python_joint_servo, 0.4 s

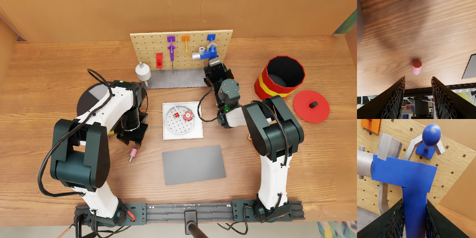R joints 17 129 57 73 10 -25, 543 -119 129, 99 11 1, 10 -90 42, 28. L joints -12 113 74 -77 -1 3, 241 198 58, -42 10 -90, -27 -96 2, 42. Camera 68 26 801, 34 0 -94, -3 -100 -1
right.servo_j([0.295, 2.258, 0.990, 1.278, 0.171, -0.442])
right.gripper.move(0.028)
left.servo_j([-0.212, 1.966, 1.292, -1.344, -0.010, 0.060])
left.gripper.move(0.042)

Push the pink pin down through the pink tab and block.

right.servo_j([0.291, 2.285, 1.027, 1.271, 0.168, -0.445])
right.gripper.move(0.000)
left.servo_j([-0.229, 1.979, 1.294, -1.337, -0.047, 0.099])
left.gripper.move(0.041)
